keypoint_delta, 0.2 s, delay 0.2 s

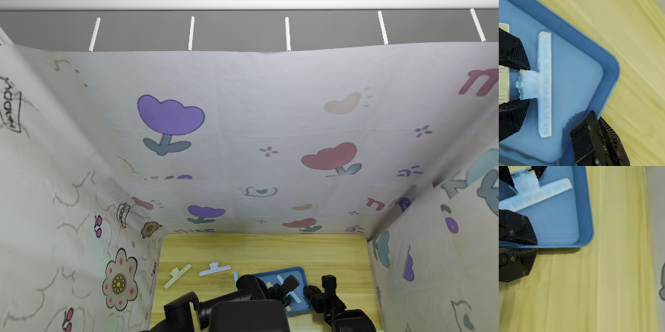R 245 1423 199, -28 82 51, 96 22 17, 2. L 142 1429 178, 33 91 27, 63 0 -78, 35. Camera 1446, -1 87 50, 100 1 0

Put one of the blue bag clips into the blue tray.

R500500500504501501495499500 L498502500509501489490501513
